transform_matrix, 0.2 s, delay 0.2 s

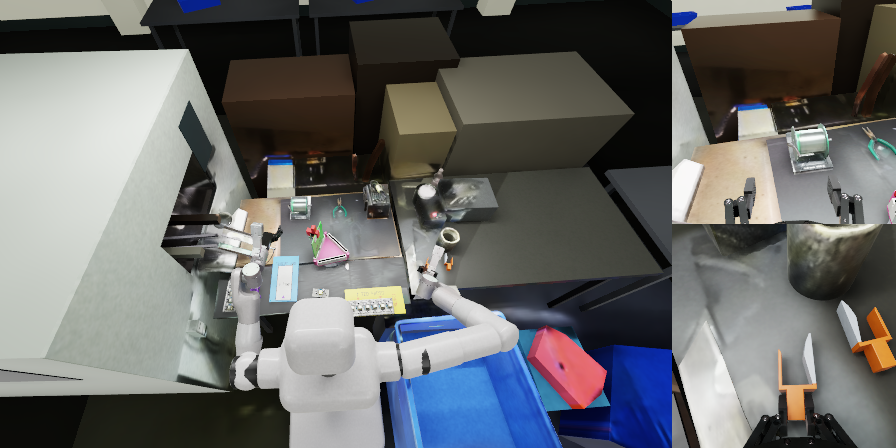R 434 -479 20, 61 -34 -72, -49 -87 0, 15. L 570 226 250, 96 -14 -26, -15 -99 -1, 70. Camera -110 -30 1330, 53 -2 -85, -6 -100 -2
right matrix: 0.628 -0.489 0.605 0.434 -0.350 -0.872 -0.341 -0.479 0.695 0.003 -0.719 0.020; gripper: 0.015
left matrix: 0.254 -0.152 0.955 0.570 -0.049 -0.988 -0.145 0.226 0.966 -0.010 -0.258 0.250; gripper: 0.070

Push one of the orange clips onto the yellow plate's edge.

right matrix: 0.659 -0.429 0.618 0.430 -0.328 -0.903 -0.276 -0.458 0.677 -0.021 -0.736 0.063; gripper: 0.000
left matrix: 0.242 -0.370 0.897 0.538 -0.310 -0.905 -0.290 0.202 0.920 -0.208 -0.334 0.243; gripper: 0.048
